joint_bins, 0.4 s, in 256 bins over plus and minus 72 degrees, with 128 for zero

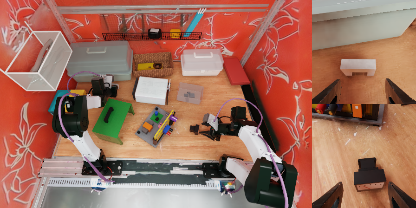R joints -11 61 28 -44 -49 -73, 191 -210 74, 28 72 -64, 93 -37 -1, 51. L joints 4 105 50 19 10 6, 472 311 56, 80 -11 -58, -13 -99 1, 48. Camera -117 12 845, 51 3 -86, 2 -100 -2

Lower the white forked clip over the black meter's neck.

128 128 128 128 128 128 144 128 128 128 128 128 128 130
